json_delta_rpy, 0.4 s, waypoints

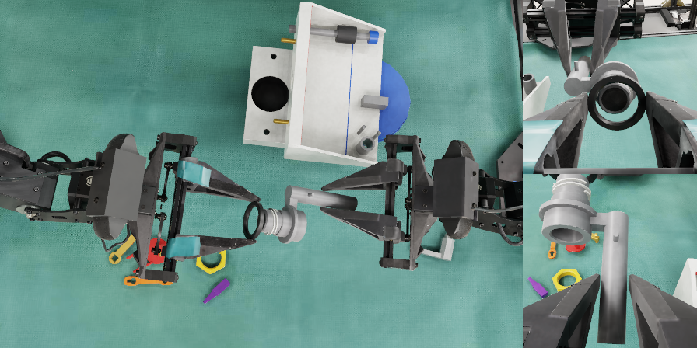R -49 -85 187, 7 96 -28, 100 -7 1, 17. L -79 14 230, -9 -98 -20, -100 9 1, 41. Camera -143 22 801, 20 -4 -98, 2 -100 4

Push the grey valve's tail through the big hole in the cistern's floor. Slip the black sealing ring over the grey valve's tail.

{"right": {"position": {"x": 0.0, "y": -0.1, "z": 0.3}, "rotation": {"roll": 0.0, "pitch": 0.1, "yaw": 0.0}, "grip": 0.00}, "left": {"position": {"x": 0.6, "y": -6.7, "z": -3.2}, "rotation": {"roll": -0.1, "pitch": 0.2, "yaw": 0.1}, "grip": 0.00}}
